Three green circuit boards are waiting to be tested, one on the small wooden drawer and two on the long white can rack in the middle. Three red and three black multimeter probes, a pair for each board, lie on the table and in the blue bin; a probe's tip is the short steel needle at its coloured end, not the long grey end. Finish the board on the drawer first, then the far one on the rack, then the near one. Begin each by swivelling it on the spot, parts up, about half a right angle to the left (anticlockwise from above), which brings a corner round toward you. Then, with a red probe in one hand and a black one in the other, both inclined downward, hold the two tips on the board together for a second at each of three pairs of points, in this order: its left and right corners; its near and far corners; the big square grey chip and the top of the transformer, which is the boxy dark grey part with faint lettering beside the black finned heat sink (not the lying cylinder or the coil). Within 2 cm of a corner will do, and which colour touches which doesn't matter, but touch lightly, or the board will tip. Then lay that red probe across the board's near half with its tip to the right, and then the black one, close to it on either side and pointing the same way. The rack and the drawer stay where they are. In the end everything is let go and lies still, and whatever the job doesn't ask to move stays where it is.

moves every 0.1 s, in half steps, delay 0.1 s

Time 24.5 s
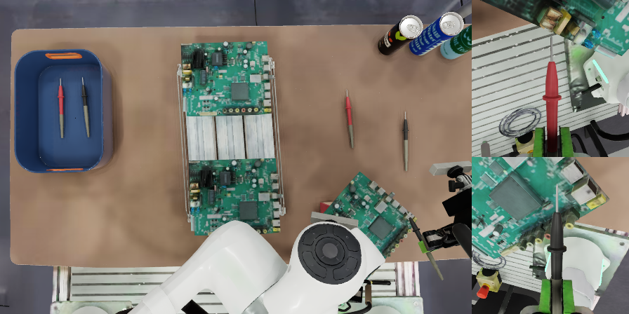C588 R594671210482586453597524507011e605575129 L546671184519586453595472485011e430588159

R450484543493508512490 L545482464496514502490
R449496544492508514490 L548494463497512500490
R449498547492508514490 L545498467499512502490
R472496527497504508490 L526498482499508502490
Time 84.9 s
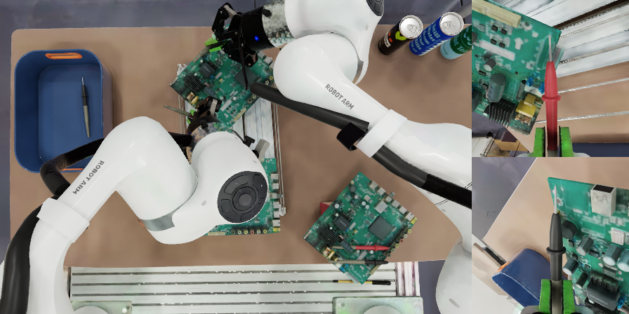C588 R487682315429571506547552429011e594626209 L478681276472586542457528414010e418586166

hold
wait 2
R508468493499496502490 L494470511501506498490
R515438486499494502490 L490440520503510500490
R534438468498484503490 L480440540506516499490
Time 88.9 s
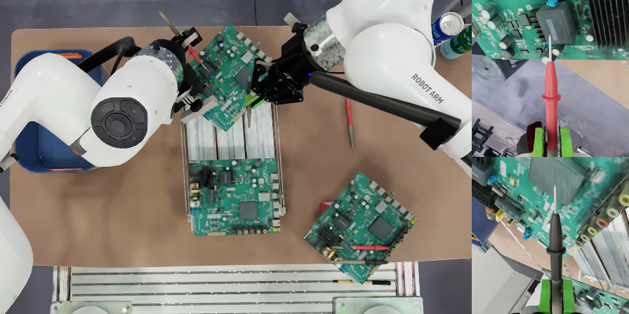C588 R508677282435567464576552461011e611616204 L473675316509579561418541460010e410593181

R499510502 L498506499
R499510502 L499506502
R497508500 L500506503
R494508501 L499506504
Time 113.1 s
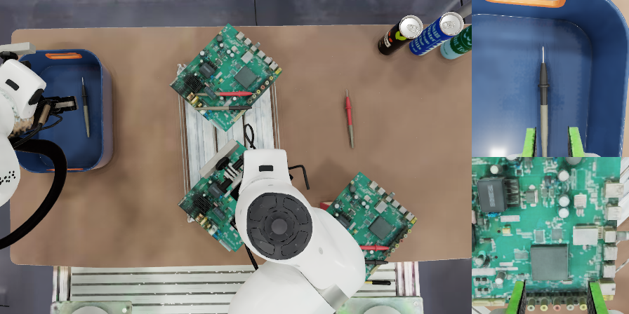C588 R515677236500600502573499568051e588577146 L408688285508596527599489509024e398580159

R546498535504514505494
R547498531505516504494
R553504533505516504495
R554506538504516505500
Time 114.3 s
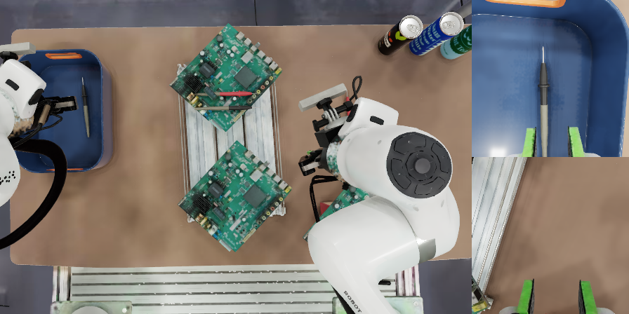C588 R548678259495599511593500537038e591576145 L408688285508596527599489509024e398580159

R551504539506518502494
R553504540506518502494
R552504537504516501495
R552508537504516501500
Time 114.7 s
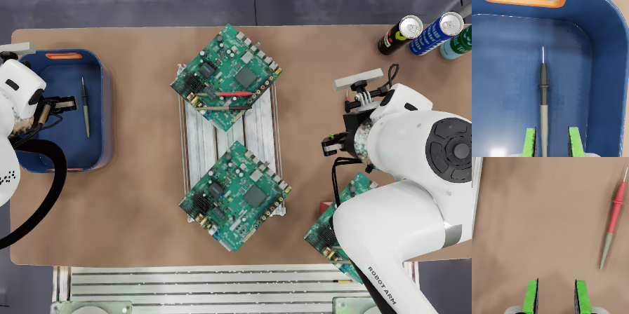C588 R559679267496599515597500524031e593577148 L408688285508596527599489509024e398580159

R553508540507518500500
R551508539507516500500
R541530531504514501495
R531544526503512500495
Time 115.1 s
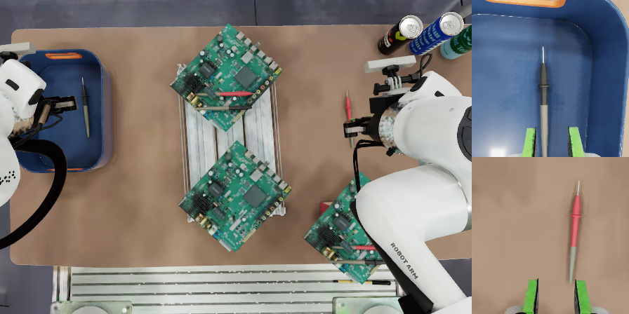C588 R569681274497598519599500512030e596577152 L408688285508596527599489509024e398580159

R529548525504510501500
R519526515503506500500
R508520503
R495524496
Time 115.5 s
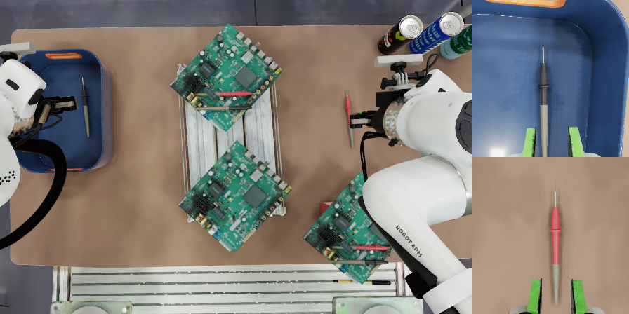C588 R573688277499598520600500508026e600578158 L408688285508596527599489509024e398580159

R497532500
R502528504
R502518504
R500514500
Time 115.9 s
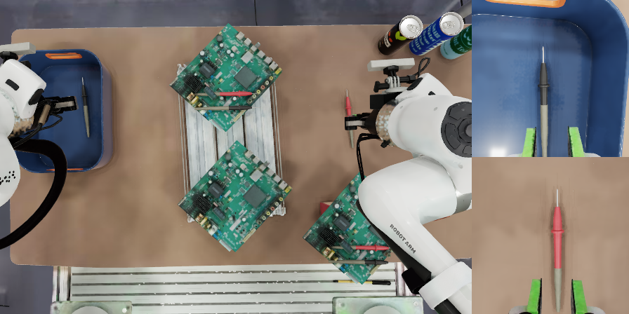C588 R573694277499598520600500508026e601579160 L408688285508596527599489509024e398580159

R500514500
R500516500
R502516501
R499512502
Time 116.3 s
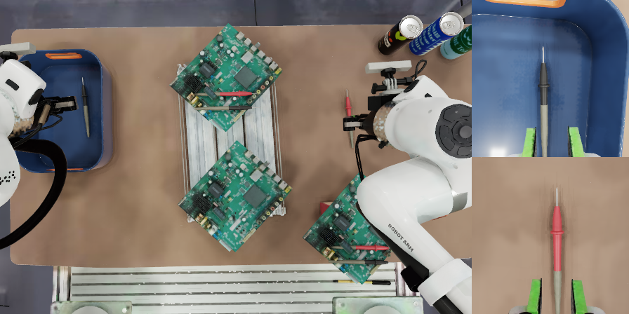C588 R573697276499598520600500508026e602580162 L408688285508596527599489509024e398580159

R499504502
hold
hold
hold
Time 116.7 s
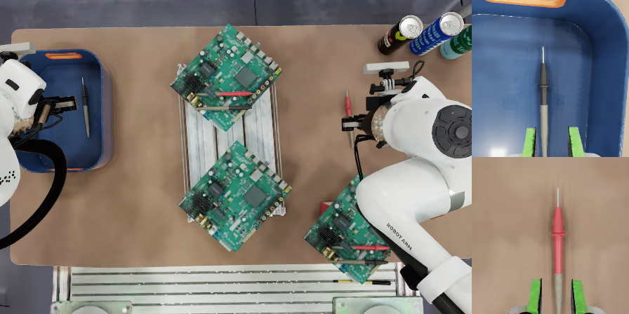C588 R572698277499598520600500508026e602580163 L408688285508596527599489509024e398581160

hold
R504520501502498501500 L500528500500500503500
R506540502 L500556500499500504500
R503536502 L502548501
R501530506500498500500 L500536503500500503500
R499522504 L497526500501500506500
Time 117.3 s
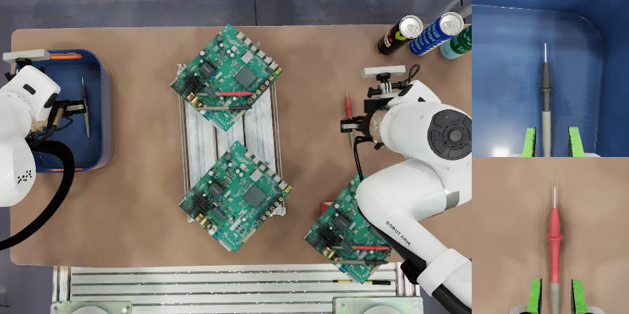C588 R573704277498598521600500509026e604582167 L408697285506596526599491509024e399582164

R499532502 L498540499
R500522503 L500528503
R500514503 L499516502
R499512502 L498512499
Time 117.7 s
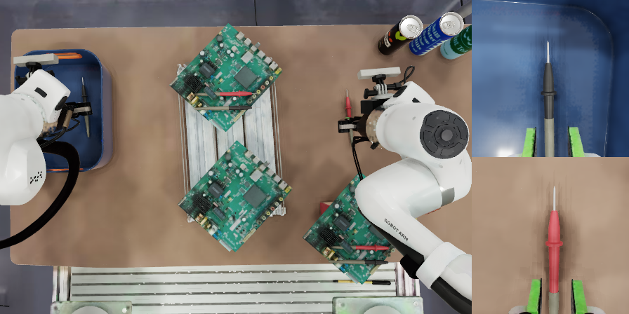C588 R573708277498598521600500509026e606583170 L408703285504596526599494509024e399583167

R500516500 L501520498
R502516501 L502520501
R499512502 L499514502500500503500
R497512500 L500512500
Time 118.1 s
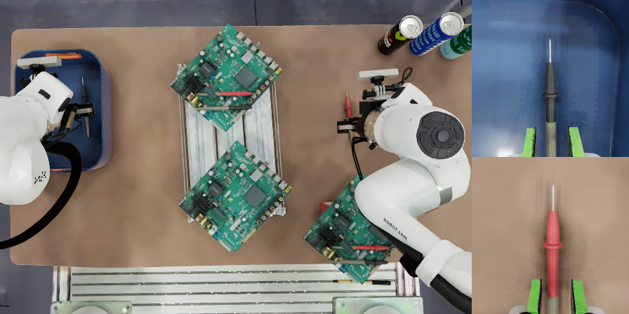C588 R574711277498598521600500509026e606584171 L408707285503597526599494509024e399584169

R499514502 L500514500
R500512503 L500514500
R499506502 L499508502
hold
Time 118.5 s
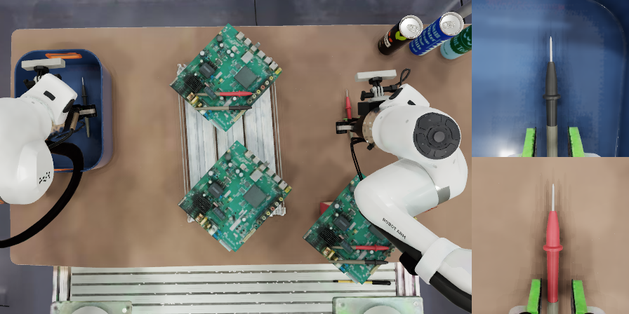C588 R573713277498598521600500509026e606584172 L408709285503597526599495509024e399585170

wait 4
R500502500 L500500500
R500502500500498500494 L498502499
R500502500500498500494
R500502500500498500476 L500502500500500500476
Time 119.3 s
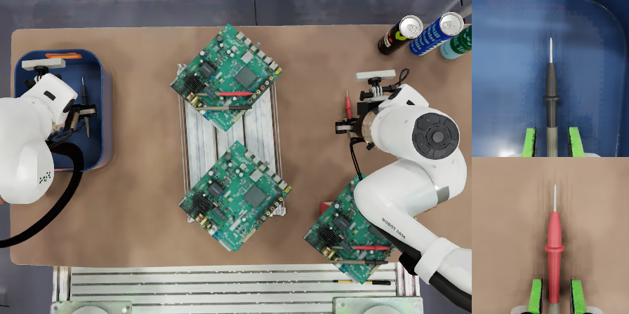C588 R573713277498598521599500510020e606584172 L408709285503597526599495509024e399585170

R500502500500500500480 L500500500500500500476
R500502500500500500483 L500500500500500500479
R500502500500500500489 L500500500500500500488
R500502500500500500489 L500500500500500500491
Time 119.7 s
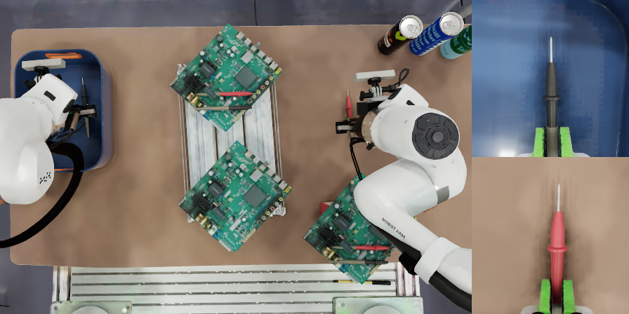C588 R573713277498598521599500510011e606584171 L408709285503596526599495509010e399584169

R500500500500500500489 L500500500500500500491
L500500500500500500491
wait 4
R500460500 L500454500
R500420500 L500408500
R501390498 L502376494
R498392493 L503384490
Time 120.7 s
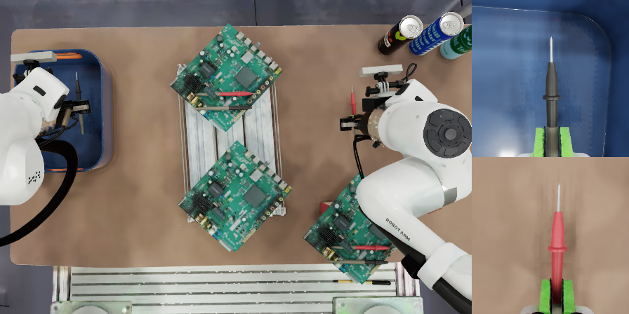C588 R574700278499598522600499510011e604581166 L408693285503596527599495509010e399582163

R494414491496500502490 L516428479493500500491
R494420488496502502490 L527452468490502500491
R478440473492508501490 L541474453488502499491
R466458462489512502490 L544484448488502499491
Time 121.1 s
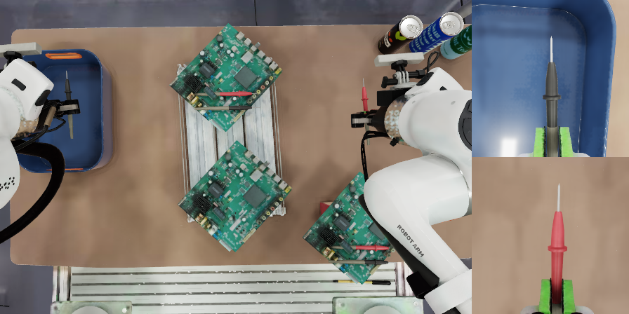C588 R572684276498598519600500507011e598578156 L413681279503598521599495509010e399579154

R459480454486514502490 L546494442487502500491
R461486455488514503490 L547492445487502500491
R459488454486514505490 L545488444487504500491
R457488455486514505490 L542488444487504500491
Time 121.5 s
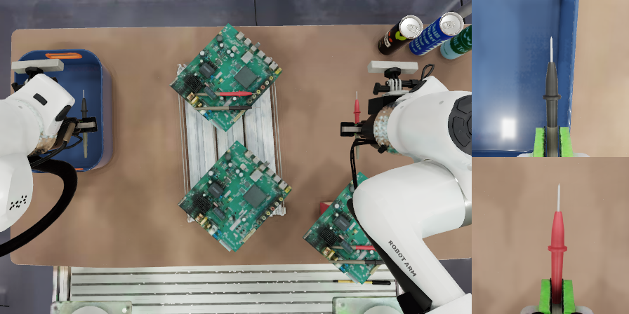C588 R564681267497600510600503496011e595577151 L422680268503599512600497507010e400578148

R458486453486514505490 L545492444488502499491
R458488453488516503490 L548492443487502498491
R456486452486516505490 L547490445486502499491
R458488453486514505490 L544488445487502500491
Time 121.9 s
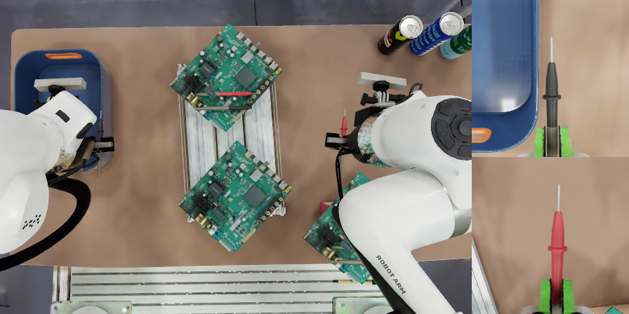C588 R555680257495600500599505484011e593577149 L431678257503600503600497506010e401577144

R459488454488514506490 L547490445487502500491
R458488453488514506490 L546490442487502500491
R456488449488514506490 L545490444486502499491
R457488450487514508490 L546488447488502499491
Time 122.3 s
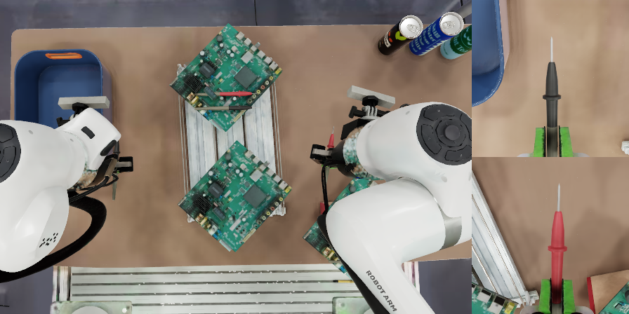C588 R547678248490599492596507473011e591576146 L440677246502600494600498504010e402577141

R459488454487514508490 L546490447487502498491
R458490453488514509490 L547490445487502500491
R458488453490514507490 L548490443487502500491
R457488450490514507490 L548488446487502500491
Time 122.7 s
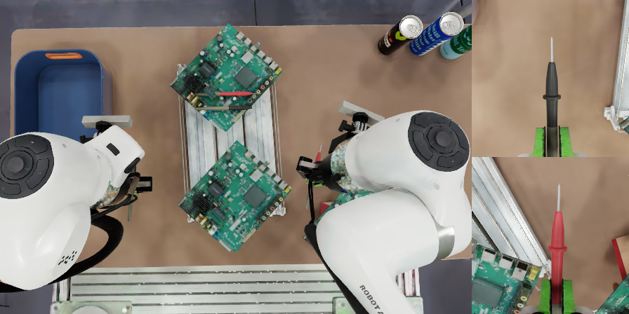C588 R538676240483597485592510462011e590576142 L450675235501599485600499503010e402577139

R457488450490514507490 L545488444486502499491
R458490453490514510490 L544488445486502499491
R458490453490514510490 L547490445487502500491
R458490453490514510490 L546490447487502500491
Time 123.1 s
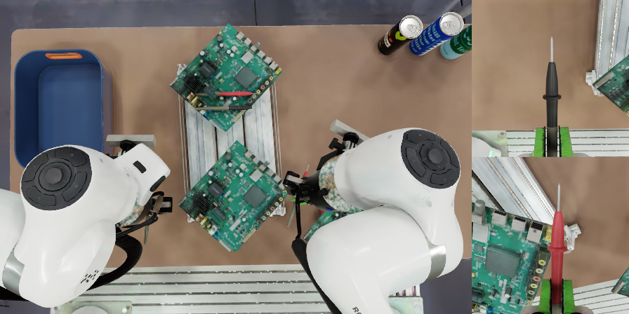C588 R530674231476595480587512452011e588576138 L459673224501597476600500502010e403577138

R475492471494508505490 L530494467493502500491
R479494474496506505490 L524494475493502500491
R479494474495506506490 L523496473493500500491
R476494469495506506490e502500481 L531494466490502500491
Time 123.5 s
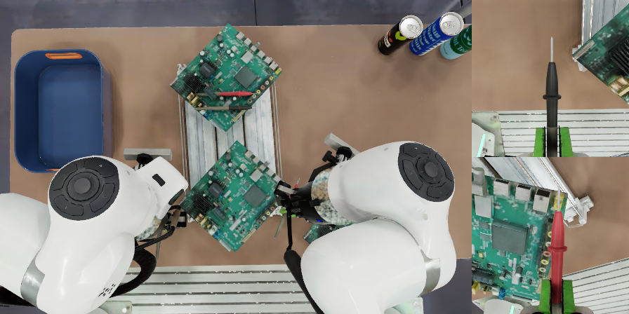C588 R525673225470593477583513446011e587576134 L464672217500596470600500501010e404577138

R483494477496506505490 L523494477
R488504486 L512504487
R492512491 L508512489497500498491
R492514491499502502490 L512514487
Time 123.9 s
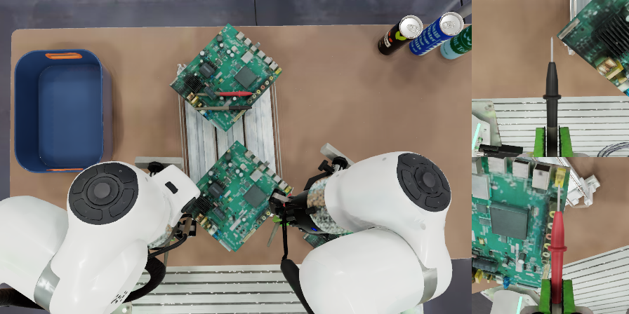C588 R523674222468592476581514444011e587576133 L467673214500595468600500500010e405577138

R489510492 L510512490
R492508494 L509510492497500500491
R492510494500500503490 L508512489
R490510493 L510510490
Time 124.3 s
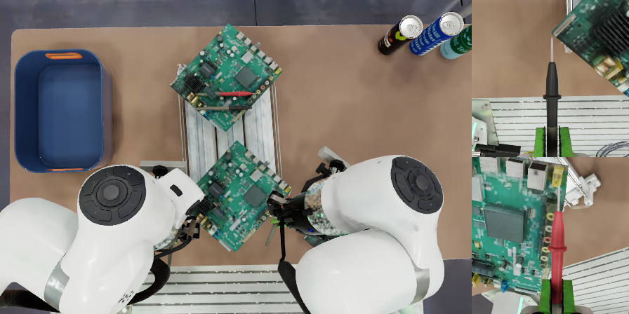C588 R521676221467591476581514442011e587576133 L468675212499594466600501500010e405577139

R494506495 L509504494
R495500496 L505500496
R497498498
R497498498
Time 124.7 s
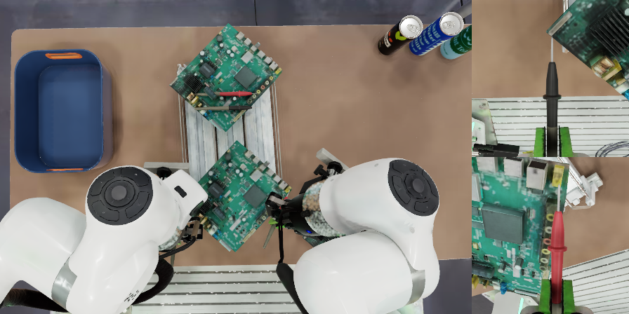C588 R521677220467591476581514442011e587576133 L469676212500594466600501500010e405577139

R497498498
R497498498
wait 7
R502504501 L501508498
R506510502 L504514501
R508512503 L506518502500498500491
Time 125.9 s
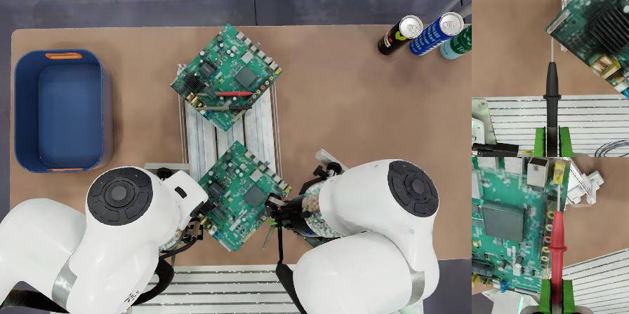C588 R521678220467591476581514443011e587576132 L470677211500594466600500500010e405577139

R506512505 L508516503
R502508504 L506512502
R499508504 L504508501
R498508503 L502508501
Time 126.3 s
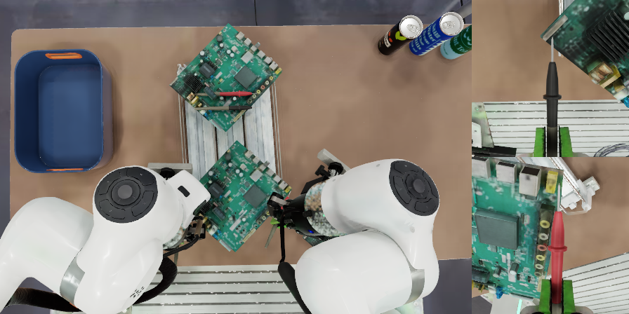C588 R522679220467591476581514443011e587576133 L470679211500594466600500501010e406577140

R498510503 L502508501
R497508500 L502508501
R497508500 L503508500
R497506500 L501508498
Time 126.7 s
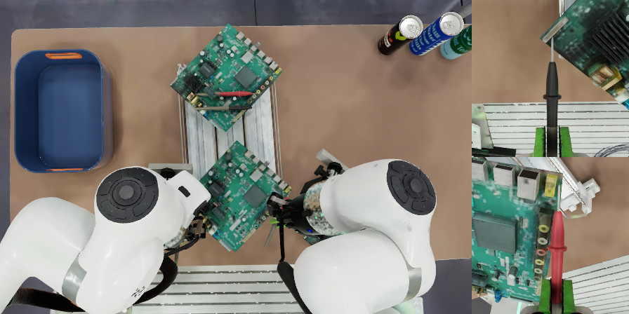C588 R522681220467591476581514443011e587576133 L470680211500594466600500501010e406577141

R496504502 L503508500
R498504503 L502504501
R499504502
R499504502
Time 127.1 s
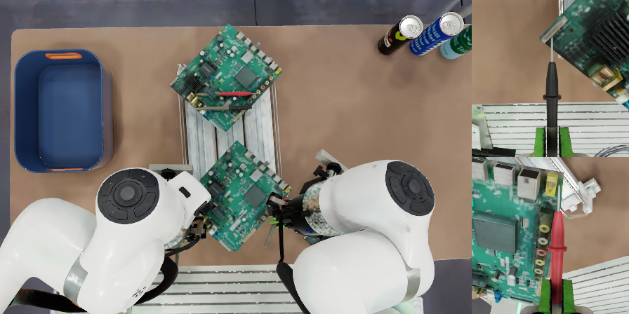C588 R521681220466591476581514443011e587576134 L471681211500594466600500501010e406577141

R499504502
R499504502
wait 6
L500500500
R498500499
L500502500
L498502499
hold
R498502499
hold
hold
hold
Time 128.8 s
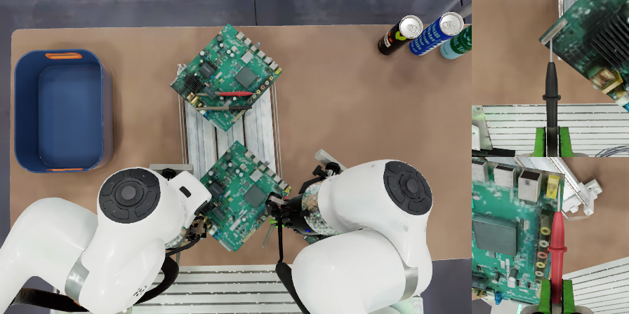C588 R521681220467591476581514443011e587576132 L471681211500594466600500501009e406577141

R492470494499506502490 L504470508498504499491
R484440488498508503490 L508440516497508498491
R468440476501514506490 L518440536495518496491
R457464465501522506490 L523468550494526495491
R450492460501524508490 L530494560492528497491
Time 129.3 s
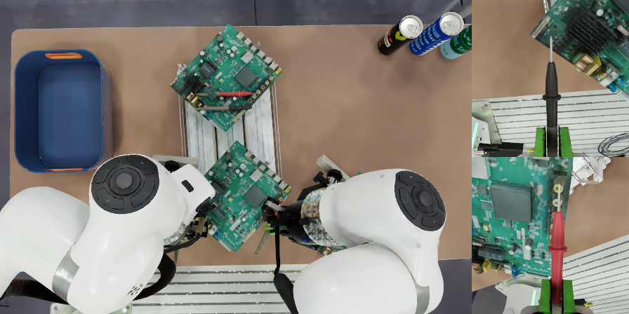C588 R515673216461590479573516434011e586577125 L473672217499593464599497489009e408578146

R451488465501524508490 L530488560492528497491
R451482468502524507490 L526476558494528495491
R451488465504524505490 L526480555494528495491
R449494461505526506490 L525492559495528496491
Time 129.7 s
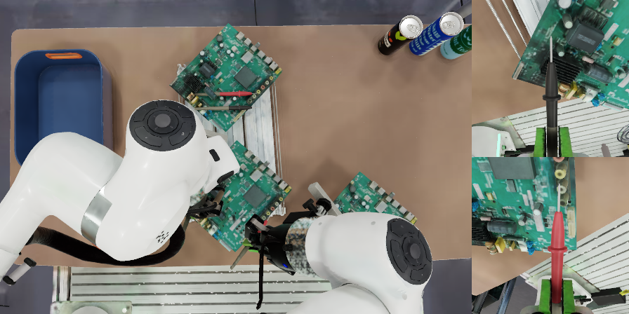C588 R504671209454588487560520423011e585580114 L479670229494592461595493469009e414583161

R451496463505526506490 L528496559495528496491
R451500465506524505490 L529496557495526496491
R448500466506524505490e507516455 L526498558495526496491
R470500480503516502490e507510475 L516498535497516498491
